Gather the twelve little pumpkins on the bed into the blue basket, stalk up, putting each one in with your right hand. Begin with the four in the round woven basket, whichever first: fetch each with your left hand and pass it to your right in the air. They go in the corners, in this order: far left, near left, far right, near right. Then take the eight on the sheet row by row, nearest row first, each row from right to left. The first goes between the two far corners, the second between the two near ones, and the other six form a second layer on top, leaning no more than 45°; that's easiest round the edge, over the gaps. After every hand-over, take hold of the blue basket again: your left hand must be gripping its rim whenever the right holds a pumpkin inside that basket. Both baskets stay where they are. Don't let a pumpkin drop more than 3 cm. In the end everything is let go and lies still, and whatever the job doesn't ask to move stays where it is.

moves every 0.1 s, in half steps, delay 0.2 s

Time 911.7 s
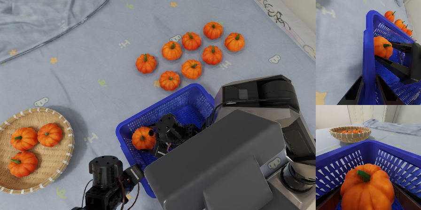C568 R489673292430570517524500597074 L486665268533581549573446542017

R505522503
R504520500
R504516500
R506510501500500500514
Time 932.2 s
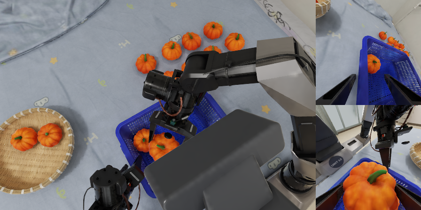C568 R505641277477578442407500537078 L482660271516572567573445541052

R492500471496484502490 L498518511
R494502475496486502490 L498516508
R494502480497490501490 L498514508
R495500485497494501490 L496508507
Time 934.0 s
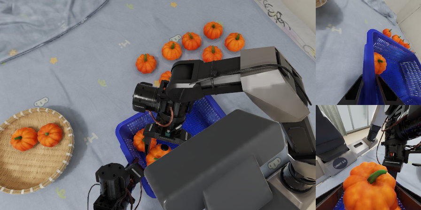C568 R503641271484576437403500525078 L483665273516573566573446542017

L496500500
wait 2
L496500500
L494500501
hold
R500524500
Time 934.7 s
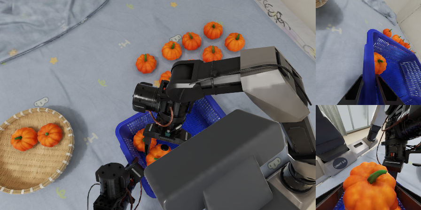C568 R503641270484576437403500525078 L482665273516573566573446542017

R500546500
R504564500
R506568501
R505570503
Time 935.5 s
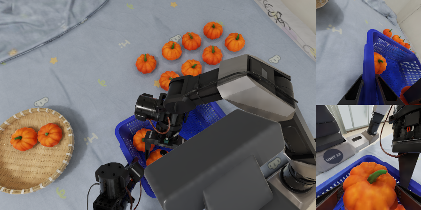C568 R503658270483576437403498524078 L482665274516573566573446543017

R506540501
R501540503
R502542504
R506530501
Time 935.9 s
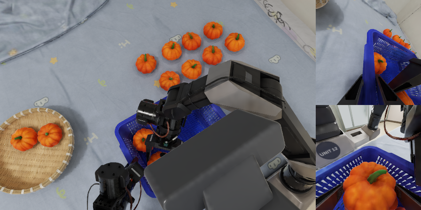C568 R503667270483576437403499524078 L482665274516573566573446543017

R505524503
R502522504
R502524504
R504524500
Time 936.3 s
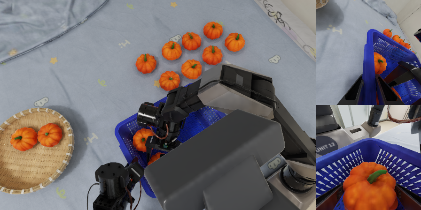C568 R503672270484576437403499524078 L482665274515573566573446543017

R503520502
R503518502
R502518504
R503516502
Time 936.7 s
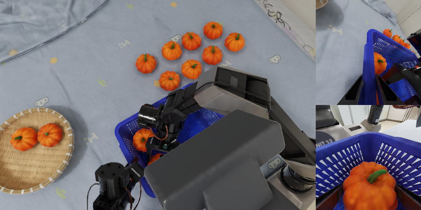C568 R503676269484576437403499524078 L482665274515573566573446543017

R503510502501500498514
R502506504501500498511
R502502504500500500508
R502502504
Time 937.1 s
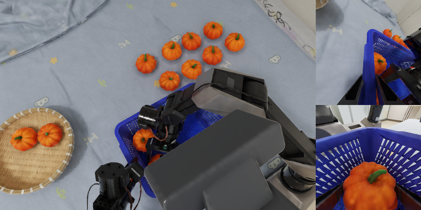C568 R503678269484576437403500524083 L482665274515573566573446543017

R502502504
R501502506
R502502504
hold
hold
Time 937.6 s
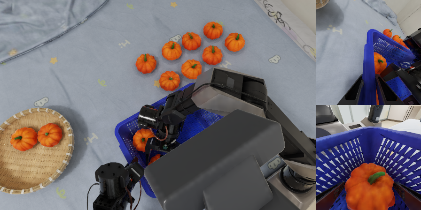C568 R503678270484576437403499524087 L482665274515573566573446543017

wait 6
R499478502 L501500498500500500535
R499456502 L501500498500500500535
R497434505502502501500 L503500499500502500528
R495424509 L503500499501502498508
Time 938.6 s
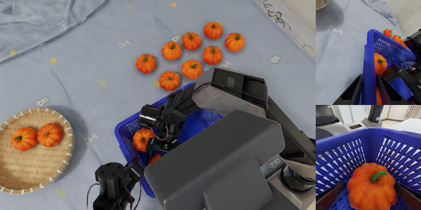C568 R504677270485576437403501524087 L482665274515574566573447543033

R498424518502510504500 L499480490
R502428527505518503500 L495460478
R507430537506522501500 L475446483499498502500
R513432541506522499500 L456444492500494504500
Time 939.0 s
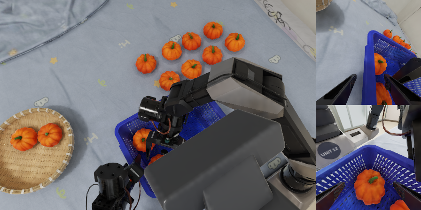C568 R504663273481576438405500530087 L481663272515574566573447543051

R514436546506526499500 L439456504500492504509
R514436546506526501500 L429466513500490504509
R515438549506526501507 L427480516496488507516
R516438547506526499507 L427486519495490509512
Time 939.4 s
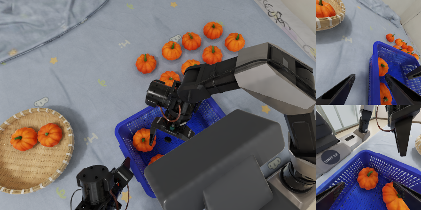C568 R506653280473578444410501544087 L472657270510577563573451548056

R515440549506526499500 L428490522494490506518
R512438550506526501500 L426494520493488507513
R514440551506526501500 L428498522493488507515
R514440551507526500500 L430502523493490507509
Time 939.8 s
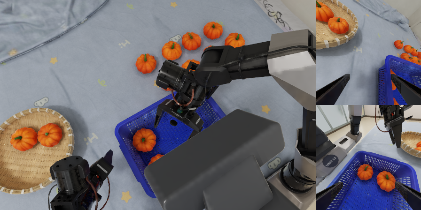C568 R510642288466580451420502560093 L458655273501580560571458556078

R515440552507524500500 L428506522490490508505
R514440551506520501500 L428506522490488508500
R508462533503512502500 L430506523490488508500
R501482514503506502500 L431508521490488508500
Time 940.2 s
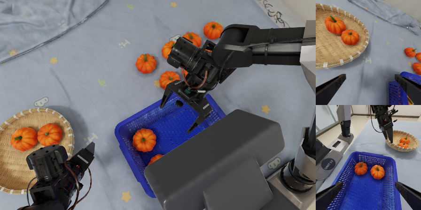C568 R513632298460582460431501572093 L443654277491583555569465563090

L431508521490488508500
L428508522489488510500
L428508522489490510500
L430508523490490508500
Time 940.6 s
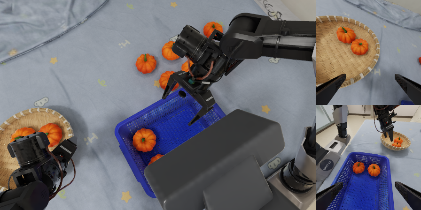C568 R513629301457583463434500575093 L429655281482586548565474571090

L431510521490488508500
L430510523490488508500
L430512523490490508500
L428512522490490508500
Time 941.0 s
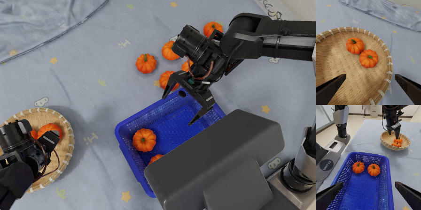C568 R513628301457583463434500575093 L415655284472587541560483578090

L429514520491490506500
L431516521491490506500
L458514514493494503500
L466516514496496502500
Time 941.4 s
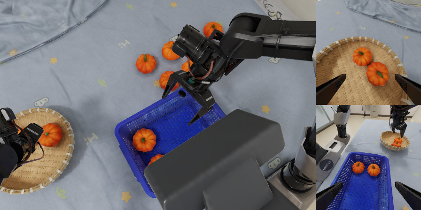C568 R513628301457583464434499575093 L401656288464587533555491583090

L461514514495496504500
L457512513495496504500
L476512509
L481516507497498501500
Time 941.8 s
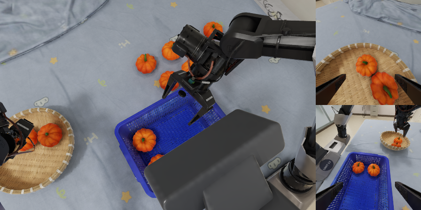C568 R513628301457583464434499575093 L392657290460587529552495586090

L481514507496498502500
L482514506
L487514506497498501500
L488512504
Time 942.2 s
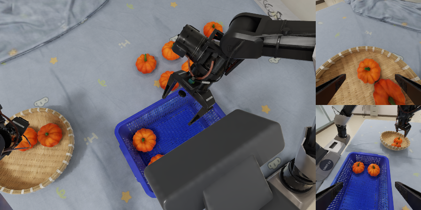C568 R513628301457583464434499575093 L388659292458587526550498587090

L489512507
L488512504497500501500
L490510505
L495508504
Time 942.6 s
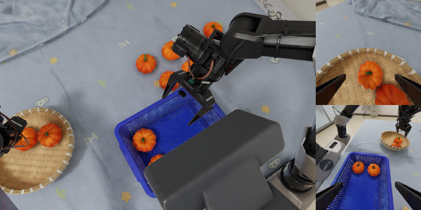C568 R513628301457583464434499575093 L385660292457587524549500587090

L501506503
L502504501
hold
hold
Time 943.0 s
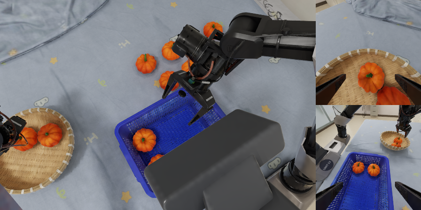C568 R513628301457583464434499575093 L384662293456587524549501587090

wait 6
L503526502500494500500
L505552503500488500500
L508572502498488499500
L512584500498494496500
L508572498
L505558496
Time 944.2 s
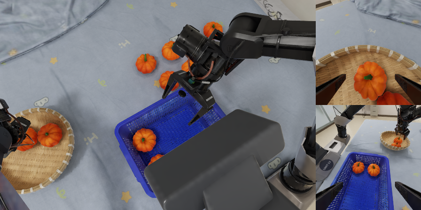C568 R513628301457583464434499575093 L384671294454586522543500590090

L504538498
L504526498
L504514498
L504508498
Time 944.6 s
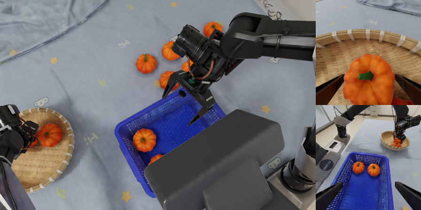C568 R513628301457583464434499575093 L384679294454586522543500590090

L503504499500498500460
L503502499500498500460
L504502500498500499460
L504502500498500499460
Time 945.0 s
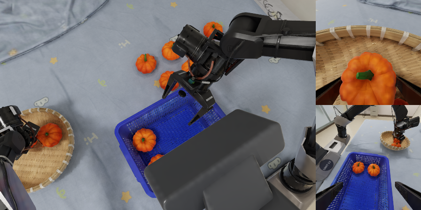C568 R513628301457583464434499575093 L384680293455586522543500590077

L504504500498500499460
L503506499498500499460
L506488499
L506470499
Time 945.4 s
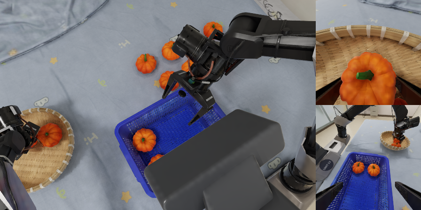C568 R513628301457583464434499575093 L384680293455587521543500590076

L504444500
L501420506
L499406509505500503490
L499404509505500503490
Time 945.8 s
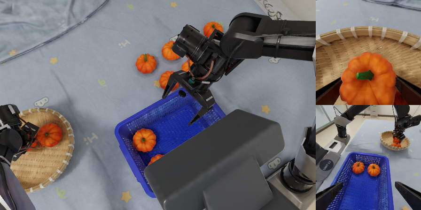C568 R513628301457583464434499575093 L385676292456588518543503590076

L500438507
L499472509
L500492504
hold
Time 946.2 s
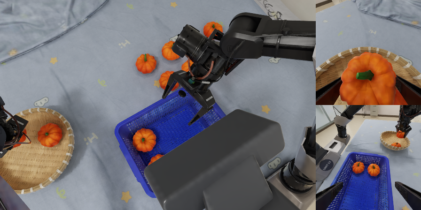C568 R513628301457583464434499575093 L385662293455587520543501590076

hold
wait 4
L525496501503508499490
L547492500503516499490
L569484498501524498490
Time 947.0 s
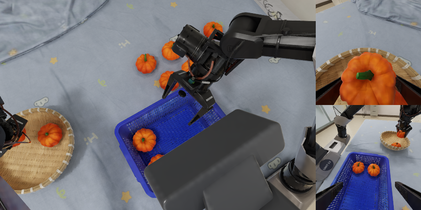C568 R513628301457583464434499575093 L385662293455587521543500590076

L575474504504528500490
L576474502506530501490
L577478500504532500490
L577480498504532500490
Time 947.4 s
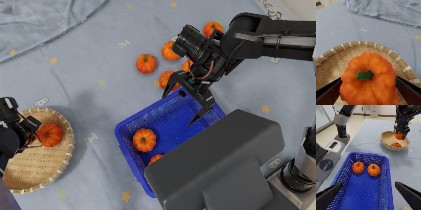C568 R513628301457583464434499575093 L399660294459586531559499581076

L577478500504534500490
L578480499504534500490
L577480500504534500490
L578482499504536500490
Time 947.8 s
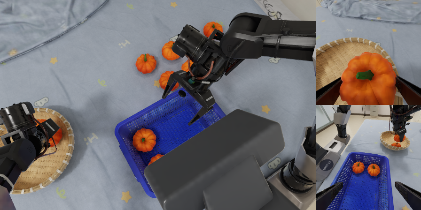C568 R513628301457583464434499575093 L412658295466585540574498567076

L577482500504536500490
L577482498504536500490
L575482499506538499490
L575482499506538499490
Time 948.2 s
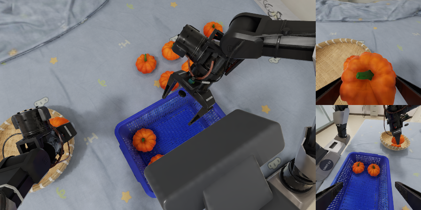C568 R513628301457583464434499575093 L428655295478584550590497544076

L575484499504536500490
L578484499504538500490
L578484499504538500490
L575484499504538500490
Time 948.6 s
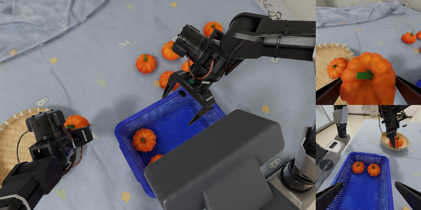C568 R513628301457583464434499575093 L441653295491583555597496523076

L575486499506538499490
L575486499506538499490
L575486499503538499490
L575486499503536499490
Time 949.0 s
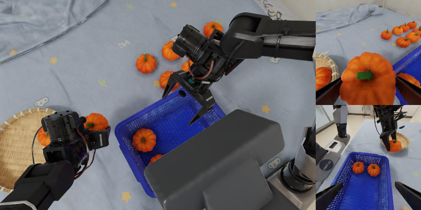C568 R513628301457583464434499575093 L456650296506581558600496496076

L575488499504536500490
L576486502504536500490
L577486500504536500490
L577488500504536500490
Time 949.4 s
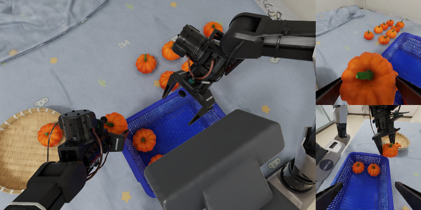C568 R513628301457583464434499575093 L471648295520580557596497471076

L577490500503534499490
L576490502503532499490
L578490503503532499490
L548496502503520499490
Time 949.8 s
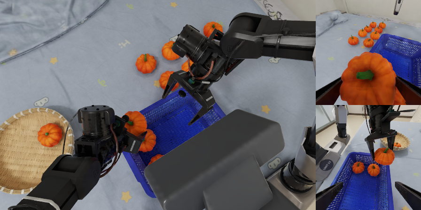C568 R513628301457583464434499575093 L485645295533579552586498449076

L544496501503518499490
L545496499502520501490
L549494500501520498490
L531498500500512500490
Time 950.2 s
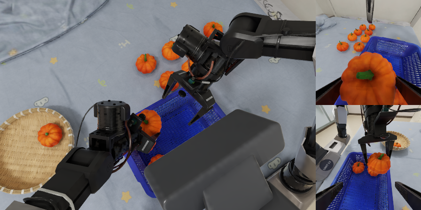C568 R513628301457583464434499575093 L495644296540578548577499437076

L523498500500508500490
L523498500502510501490
L525498501502510501490
L522498499500508500490
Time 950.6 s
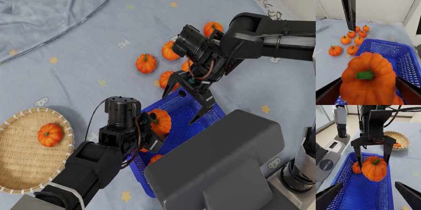C568 R513628301457583464434499575093 L502642296545577545571499430076

L519498500501508498490
L516498501501506498490
L517500499500506500490
L517498499502508501490
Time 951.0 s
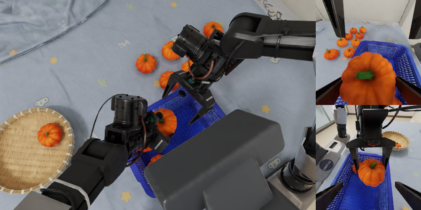C568 R513628301457583464434499575093 L505642296547577543569499427076

L512500500
L504500500
hold
hold
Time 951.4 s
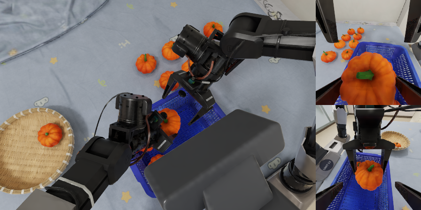C568 R513628301457583464434499575093 L508642296548577542566500425076

hold
R493518493
R486534489
R491530488
R491530488
R490528489
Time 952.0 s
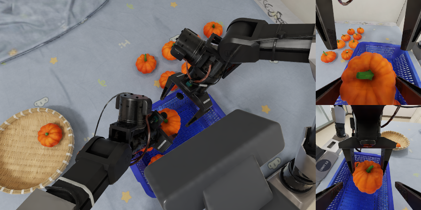C568 R512631301457583464435499576093 L508642296548577542566500425076

R491526488
R495522490499496497500
R494518491
R494516491
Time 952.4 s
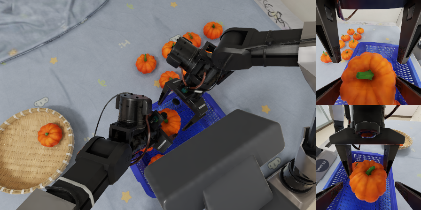C568 R510635299457583464435499576093 L508642296548577542566500425076

R494516491
R497514493
R497514493
R495514492
